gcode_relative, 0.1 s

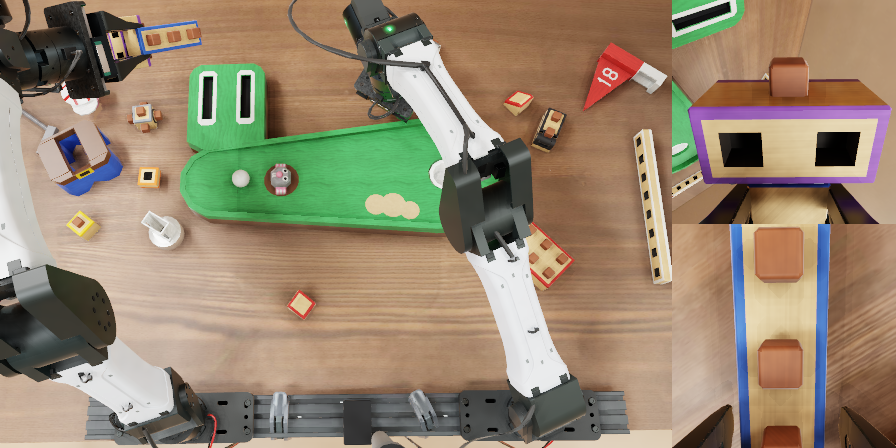R 513 -74 24, 21 -15 -96, -56 -83 1, 51. L 451 271 293, 55 -58 -60, 79 13 60, 32. Camera 32 22 907, 28 1 -96, -1 -100 -1

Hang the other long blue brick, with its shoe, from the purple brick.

T1 G91 G1 X0.0 Y0.0 Z0.0 A0.0 B0.0 C0.0 S49.9
T2 G91 G1 X0.0 Y0.0 Z0.0 A0.0 B0.0 C0.0 S18.1
